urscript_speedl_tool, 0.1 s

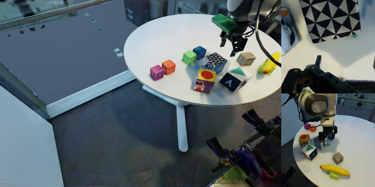R 420 437 612, 4 100 0, -18 1 98, 88. Camera 526, -5 78 63, 100 6 0

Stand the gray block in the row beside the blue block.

speedl(in_tool([-0.268, 0.002, 0.016, 0.00, 0.00, 0.20]), a=5)
rq_move(0)
